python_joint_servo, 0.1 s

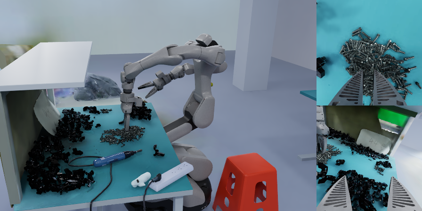R joints -156 5 5 -167 -20 -25 17, 352 -256 154, 91 1 -41, 14 -95 28, 119. L joints -20 11 136 -59 4 -48 -41, 572 76 40, 7 -2 -100, 7 100 -1, 28. Camera 987 1732 810, -34 -88 -34, -93 36 0
right.servo_j([-2.731, 0.087, 0.088, -2.921, -0.340, -0.432, 0.304])
right.gripper.move(0.119)
left.servo_j([-0.349, 0.197, 2.376, -1.024, 0.067, -0.844, -0.719])
left.gripper.move(0.028)

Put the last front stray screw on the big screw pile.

left.servo_j([-0.334, 0.188, 2.374, -1.005, 0.076, -0.851, -0.709])
left.gripper.move(0.025)
